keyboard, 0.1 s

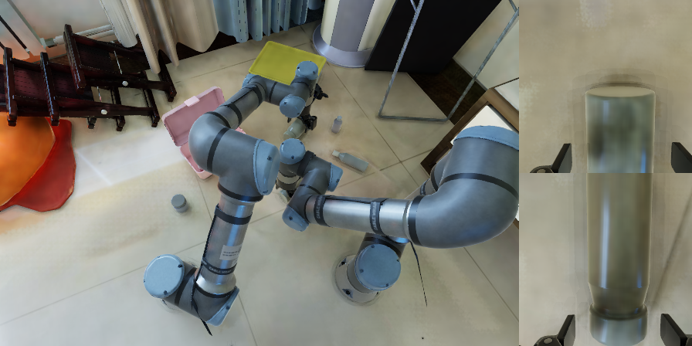R 85 1036 457, 0 100 0, 63 0 -77, 76. L 151 1033 770, 0 100 0, 78 0 -62, 86. Camera 1075, -1 88 47, 100 1 0

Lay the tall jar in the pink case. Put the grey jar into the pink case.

R> r1 x40 L> r1 x40
